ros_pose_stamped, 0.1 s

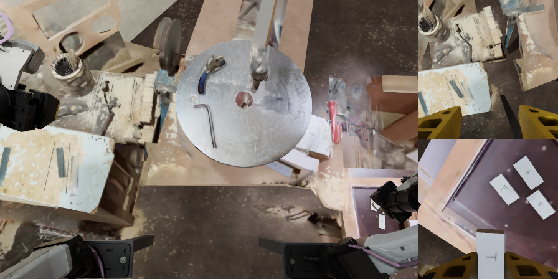R 146 -520 -277, 4 -6 -100, -79 -61 1, 19. L 288 310 135, 39 -13 -91, -31 -95 0, 48. Camera 81 7 627, 27 -1 -96, 1 -100 1
right_pose: {position: {x: 0.1460, y: -0.5197, z: -0.2770}, orientation: {x: 0.898, y: -0.439, z: 0.031, w: 0.021}}
right_gripper: {position: 0.0194}
left_pose: {position: {x: 0.2876, y: 0.3099, z: 0.1350}, orientation: {x: 0.965, y: -0.155, z: 0.207, w: 0.034}}
left_gripper: {position: 0.0477}

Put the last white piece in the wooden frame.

right_pose: {position: {x: 0.1358, y: -0.5354, z: -0.3024}, orientation: {x: 0.891, y: -0.452, z: 0.042, w: 0.025}}
right_gripper: {position: 0.0000}
left_gripper: {position: 0.0483}
